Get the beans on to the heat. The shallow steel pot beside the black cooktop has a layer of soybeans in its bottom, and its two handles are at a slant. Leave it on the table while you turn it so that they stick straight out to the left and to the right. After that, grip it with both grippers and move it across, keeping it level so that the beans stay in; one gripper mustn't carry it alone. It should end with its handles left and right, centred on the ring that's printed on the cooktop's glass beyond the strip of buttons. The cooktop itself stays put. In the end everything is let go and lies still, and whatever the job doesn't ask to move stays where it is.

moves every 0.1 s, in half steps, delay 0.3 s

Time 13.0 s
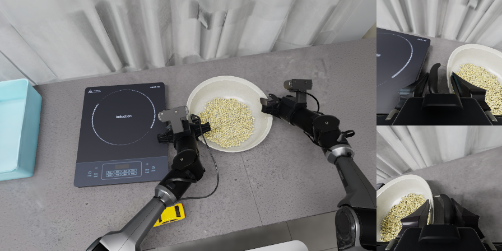C564 R568673359466559573594529519048 L496674340492557582597485520050

R491392492507502497490 L482390507
R489382494511500498490 L480382508506502499490
R489384496511500496490 L478388508506500499490
R488408498511500494490 L478414506506500499490
R490424498511498494490 L480430506507500497490
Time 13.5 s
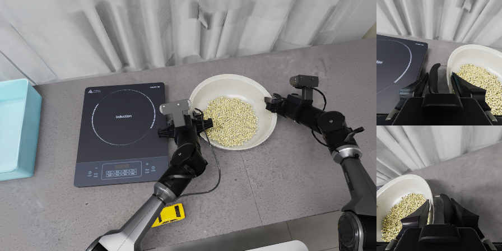C564 R569665356469563571594531514048 L497665341494559580598488516050

R491440502513498494490 L482448509507498497490
R491448504513498494490 L482456509509498498490
R493450507515498495490 L484460509509498498490
R493452507516498493490 L486462511511498496490
R493452507516498493490 L484462511511498496490
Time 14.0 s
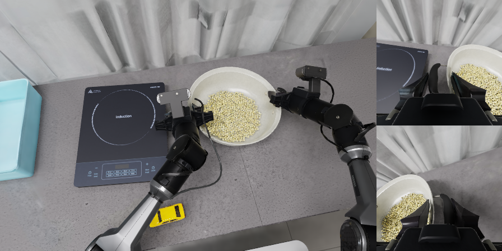C564 R569659355469564570594532512048 L496658341495561579598489515050

R493452507515498495490 L484462511511498496490
R495454507515498495490 L486464509509498498490
R495464505513498494490 L486470508507498497490
R497476504509498496490 L487480504
R498490502505498497490 L489490502
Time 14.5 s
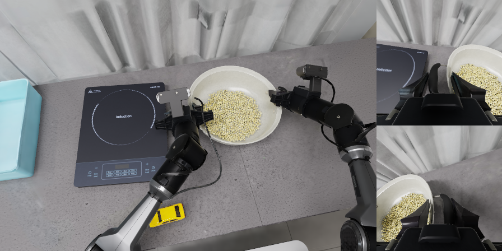C564 R569656356470563572594531513048 L496656342495559580598488515050

L493498503
R500504500 L496502501
R500504500 L496502501
R492504500 L487502502
R484504501 L477502502
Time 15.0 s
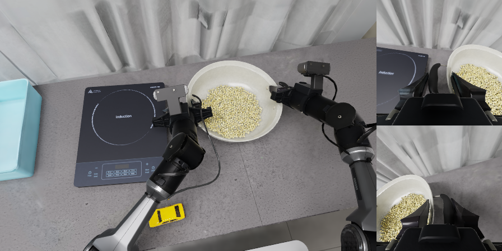C564 R568652356470560574594529515048 L495653342496558581598487515050

R467504500 L461502503
R455504499 L449502502
R431504499 L426504504
R413502499 L407504504
R394502500500500502490 L387504504500500502490
R380504499 L375506504
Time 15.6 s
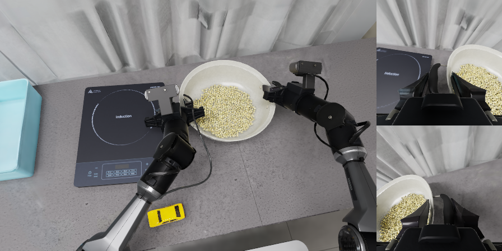C564 R560652357469559574594529516048 L487653342495558582598486515050

R374508500 L369512505
R371508501 L368514507
R374506500 L368514509
R376504500498502498490 L369514511500500498490
R378504501 L371514512
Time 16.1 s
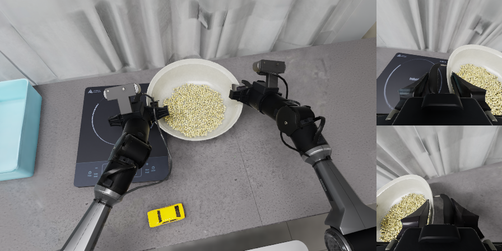C564 R534652357468559574594530516047 L461652342494557582598488516050

R380502501 L371514514
R385498502 L377512515503502496490
R393494504505502495490 L382510518505502497490
R413492505507504495490 L400510519509502496490
R429490509509504494490 L418510525511504496490
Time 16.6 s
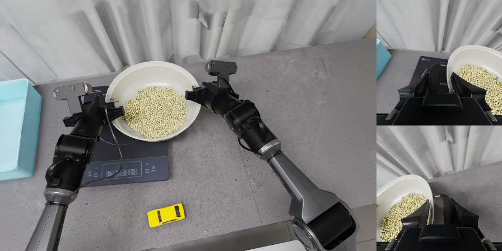C564 R507654356467561572594532516047 L435653341492560580598490517051

R455494510509504494490 L445516530511504494490
R475494513512504492490 L465520534514504492490
R497498518512504492490 L487522534516502493490
R506496520514502492490 L497522534516502493490
R515500519514502492490 L505520536515502495490
